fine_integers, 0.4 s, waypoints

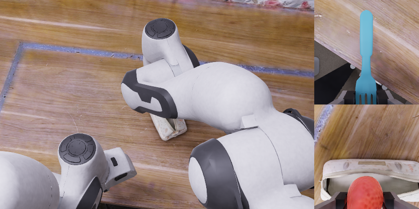R 612 30 83, 2 -2 -100, -89 -45 -1, 39. L 298 146 96, 1 -1 -100, 54 -84 1, 23. Camera 23 -36 1112, 46 6 -88, 13 -99 0
61171,2974,8349,26741,-16466,449,3933,29819,14648,9630,30024,8771,71,2308

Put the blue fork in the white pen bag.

61043,3438,9345,26676,-16601,-59,3714,29430,15129,9833,30136,8689,47,2078
